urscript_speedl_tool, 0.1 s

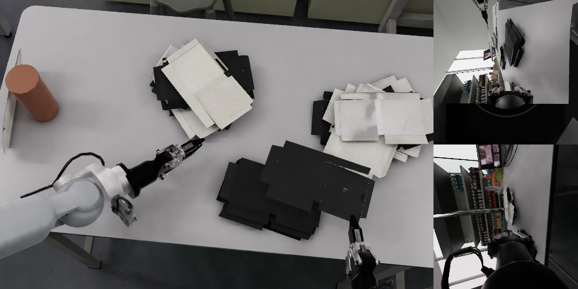R 274 1011 234, -2 19 98, -7 98 -19, 0. L -39 1055 414, 79 23 57, -25 97 -4, 27. Camera 1117, 0 93 36, 100 0 0

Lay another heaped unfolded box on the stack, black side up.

speedl(in_tool([-0.028, 0.033, -0.029, -0.05, -0.03, 0.02]), a=5) # right
rq_move(255) # right
speedl(in_tool([-0.006, -0.009, 0.002, 0.02, -0.09, -0.04]), a=5) # left
rq_move(175) # left
